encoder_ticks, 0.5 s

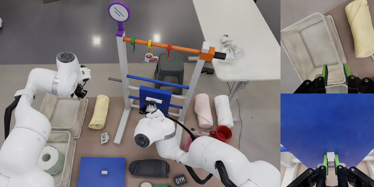R joints 15 8 23 -119 -79 135 109, 599 -88 179, 80 -21 -56, -25 -97 0, 17. L joints -21 9 12 -92 8 105 9, 629 334 255, 9 15 -99, -32 -93 -17, 38. Camera 3 -10 1233, 55 0 -84, -1 -100 0
2217,2136,2309,695,1154,3585,3286,17,1805,2155,2188,1002,2135,3243,2148,38

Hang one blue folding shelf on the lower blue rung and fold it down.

2214,2136,2311,694,1154,3586,3285,0,1834,2182,2199,1009,2057,3237,2119,37
